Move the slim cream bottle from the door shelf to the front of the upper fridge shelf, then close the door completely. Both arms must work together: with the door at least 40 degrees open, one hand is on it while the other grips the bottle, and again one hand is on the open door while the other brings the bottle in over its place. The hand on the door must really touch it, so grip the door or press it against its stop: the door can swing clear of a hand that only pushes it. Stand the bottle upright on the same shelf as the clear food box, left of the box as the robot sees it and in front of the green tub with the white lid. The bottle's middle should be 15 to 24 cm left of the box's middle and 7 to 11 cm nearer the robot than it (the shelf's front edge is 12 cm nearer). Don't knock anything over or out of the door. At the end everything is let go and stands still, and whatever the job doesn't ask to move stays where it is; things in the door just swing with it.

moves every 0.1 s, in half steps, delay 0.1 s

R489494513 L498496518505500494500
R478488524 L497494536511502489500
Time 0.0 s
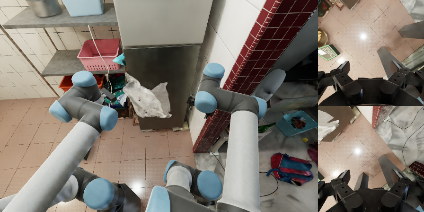C552 R553659361500600503578502437085 L428662352499600500576500435085

R453478550498504500500 L494488572520502478500
R433468572 L491484604529504468500
R409456598496508500500 L487476643540506457500
R391446619496510500500 L483470673549508448500
R376440634496510500500 L481466693555508443500
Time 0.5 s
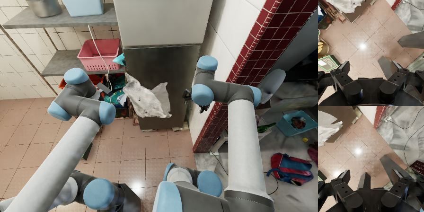C552 R546655369500600502576502436085 L428660364512599511575498434085

R367436643496510500500 L478462705560508439500
R361434646496510500500 L475460711562508437500
R358434648496510500500 L473458714562508435500
R356434650496512500500 L473458714562510435500
R356436650494512497500 L473458714562510435500
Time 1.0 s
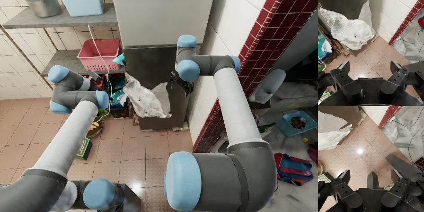C552 R527644391500600501573501431085 L426654395543582538571495430085

R358436648494512497500 L473458712562510435500
R361438646494510497500 L471460710562510435500
R370442635494510499500 L476462709560510435500
R378448626496508500500 L478464709560510437500
R396456607496508500500 L490472706553510442500
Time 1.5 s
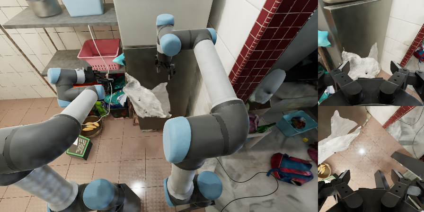C552 R506634413501600499569498427085 L422647428568547557566495425085

R410462592496506500500 L502478703547510450500
R430472570496506500500 L517488688536510461500
R445480553 L529496673527510470500
R465490535 L537504648516508481500
R478496520 L541506626509508489500
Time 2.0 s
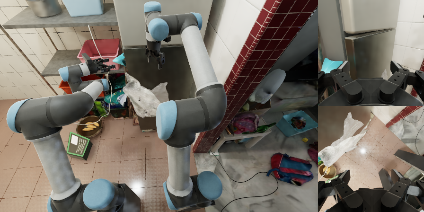C552 R494628427501600497566498425085 L423642459578515561562497421085

R487500509 L538508598503506494500
R494504503 L534508575500504496500
R496504502 L524508548
R496504500 L515508529
R498504500 L509508517
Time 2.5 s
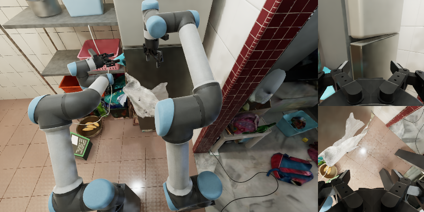C552 R492627429501600497566497425085 L427642473580510559560497420085

R498504498 L505506508
R500504498 L504506504
R500504498 L504506502
R500504498 L502506502
R500504498 L502506502
R500504498 L502506502
L502506502
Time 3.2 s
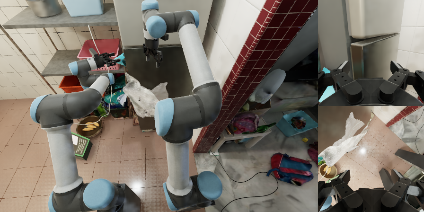C552 R492627429501600497566497425085 L428643474580510559559497420085

L502506502
L502504500
hold
hold
hold
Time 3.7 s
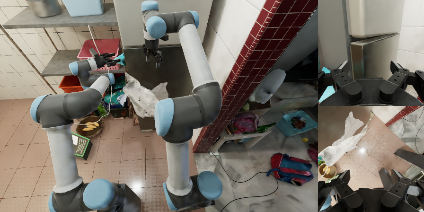C552 R492628429501600496566497425085 L428643474580510559559497420085

hold
L511502515
L521502530
L538502550
L550502567
L552502567
L549500565
L543500556
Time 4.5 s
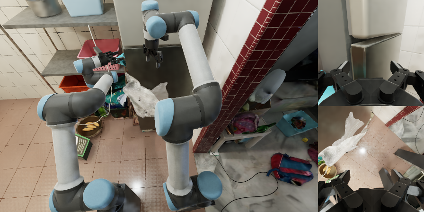C552 R492628429501600496566497425085 L434644482580510559559496420085

L538500552
L534500545
L532500543
L533500537
L531500533
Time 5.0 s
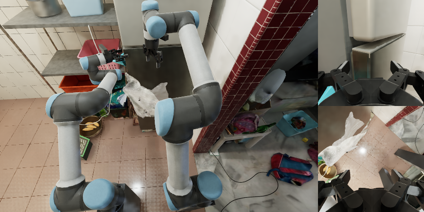C552 R492627429501600496566497425085 L440644489580510559559496420085

L534498525
L534498519
L535498513
L535498511
L527498494
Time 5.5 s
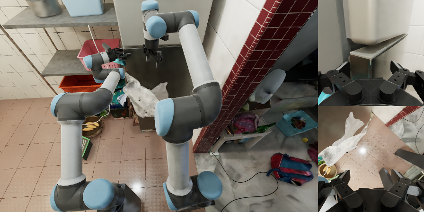C552 R492627429501600497566497425085 L445644493580510559559496420085

L516498477
L510498457
L505494442
L507492420
L510490405
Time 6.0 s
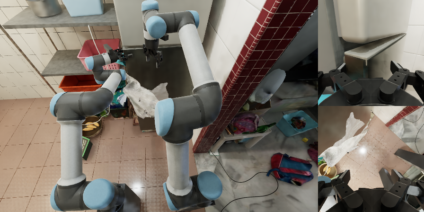C552 R492627429501600497566497425085 L447645489580510559560496420085

L515488379
L518488359
L527488336502502500492
L534486318502502500492
L543486305502502500486
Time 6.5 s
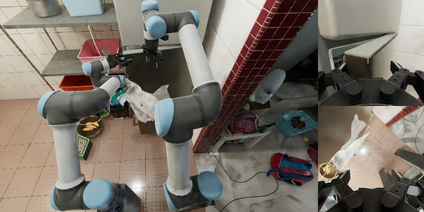C552 R492627429501600497566497425085 L448644472580510559560496420085

L550486300502502500486
L562486299502502500484
L570486299502500500488
L577486310502500500489
L580486320502500500492
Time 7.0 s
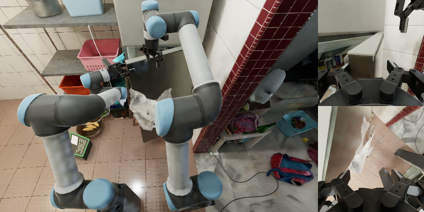C552 R492627429501600497566497425085 L456643443580510559559497420070

L578488340500500500495
L577488358
L569490382
L561492401
R500512500 L549492424
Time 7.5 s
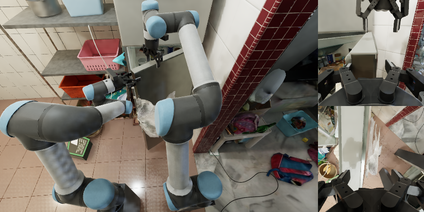C552 R492627429501600497566497425085 L469642419580511559560496420063

R500522500 L537492441
R498538498 L526494460
R498550498 L514494475
R498554496 L507494485
R500556496 L503494490
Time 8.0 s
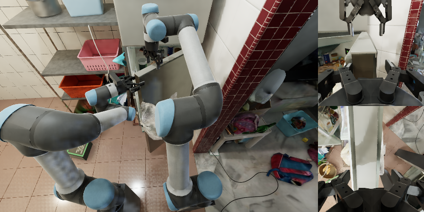C552 R492631429501600496566497425085 L473641412580511559560496420063

R500548496500500500494 L503494494
R500540496500500500494 L500494496
R500528498500500500460 L500494496
R500520498500500500460 L500494496
R500512498500500500460 L500494496
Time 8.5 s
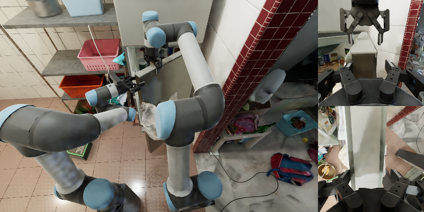C552 R492638428501600496566497425081 L474641412580511559560496420063

R500506498500500500460 L500494496
R500504498500500500460 L500496496
R500502498500500500460 L500496498
R500502498500500500460
R500502498500500500460
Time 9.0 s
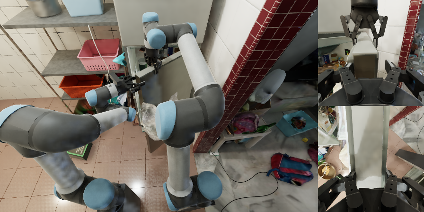C552 R491639428501600497566497425050 L474641411580510559559497420063

R500502498500500500460
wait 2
L485500489
L470500477
L442504457
L417510440500502502500
R509502489500496500490 L420554447495506510500
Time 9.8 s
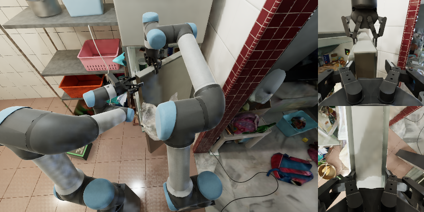C552 R492639428501600497566497425050 L471641409580510559559497420063

R516502477500492500490 L429596460490510517500
R532500459498486500490 L448638477484512525500
R545500444498482500490 L462666493479516530500
R565500425498474500490 L486684505479520530494
R580498413498470502490 L503692514481524530494
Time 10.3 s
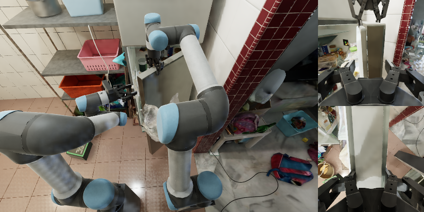C552 R495639424501600497569497428050 L461655403582521554555498417063

R597498404498464502490 L528698527484528527494
R609498399498462502490 L549702534488534523490
R619498400498460502490 L572700545490538519500
R627498403498458502490 L590698550492542517500
R633498407498458502490 L602696555495544516500
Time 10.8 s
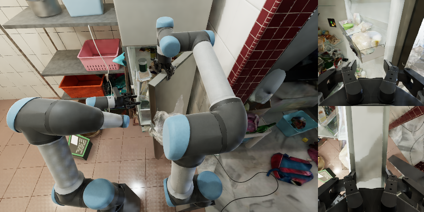C552 R510638411501600497581497441050 L466684408585536539542498409056

R636498412498458502490 L609694558497546514500
R642498418498458502490 L613694558497548514500
R643498424498458502490 L613694558497548512500
R647498431498458502490 L615694558497548512500
R650498437498458502490 L617692559497548512500
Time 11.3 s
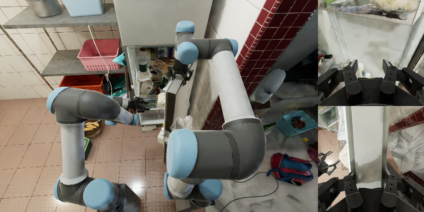C552 R531638399501600497592498461050 L482712416589543517520498402053

R653498445498458502490 L621686559497546510500
R655498449498456502490 L625682559497546510500
R656498460498458502490 L627674557497544508500
R658498466498458502490 L628666555497542508500
R653498475498460502490 L632658554497540506500
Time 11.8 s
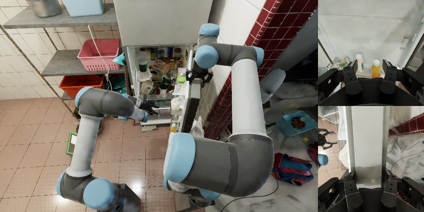C552 R554637392501600497598498482050 L500739426588548495496497400053

R646498483498462502490 L634652552498540504500
R627498489498466502490 L632642550498536504500
R613498496498470502490 L628632547498534504500
R589498498498478502490 L615616540498530502500
R570498500498482502490 L601602535498526502500
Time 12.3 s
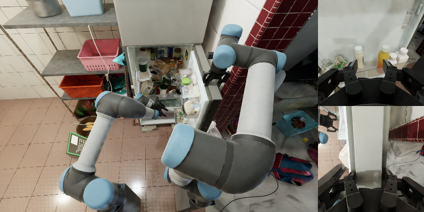C552 R575637390501600497600499501050 L520761434584550477476496403053

R548500500500488500490 L578580527500522502500
R530500501500494500490 L561564519500516502500
R518500500 L539544511500512502500
R510500499 L524530506500506500500
R506500499 L512518503
